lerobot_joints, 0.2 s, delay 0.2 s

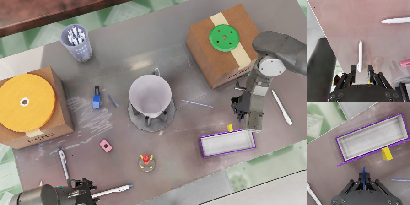R joints 49 49 -94 -74 -24 -35 52, 266 -276 64, -29 18 -94, 47 88 2, 4. L joints 26 9 -6 -101 -118 11 79, 188 204 58, -2 -34 -94, 100 -7 0, 25. Camera 117 51 1045, 27 -9 -96, -32 -95 0
{"right_j1.pos": 49.0, "right_j2.pos": 48.7, "right_j3.pos": -94.3, "right_j4.pos": -73.7, "right_j5.pos": -24.4, "right_j6.pos": -35.2, "right_j7.pos": 51.6, "right_grip.pos": 6, "left_j1.pos": 25.6, "left_j2.pos": 8.6, "left_j3.pos": -6.1, "left_j4.pos": -101.3, "left_j5.pos": -118.0, "left_j6.pos": 10.7, "left_j7.pos": 79.0, "left_grip.pos": 35}

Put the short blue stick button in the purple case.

{"right_j1.pos": 48.9, "right_j2.pos": 60.4, "right_j3.pos": -90.6, "right_j4.pos": -87.6, "right_j5.pos": -13.7, "right_j6.pos": -21.9, "right_j7.pos": 52.8, "right_grip.pos": 0, "left_j1.pos": 25.6, "left_j2.pos": 8.6, "left_j3.pos": -6.1, "left_j4.pos": -101.3, "left_j5.pos": -118.0, "left_j6.pos": 10.7, "left_j7.pos": 79.0, "left_grip.pos": 35}
